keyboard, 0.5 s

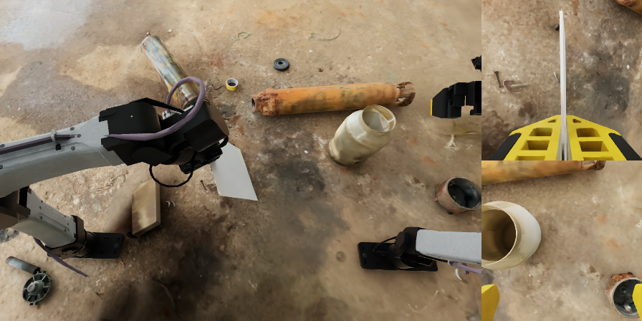R 474 437 341, 1 89 45, 100 0 -4, 94. L -78 519 283, 26 86 43, 87 -40 27, 1. Camera 744, -1 89 45, 100 1 0

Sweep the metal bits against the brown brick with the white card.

L> a48 s25 q3 x1
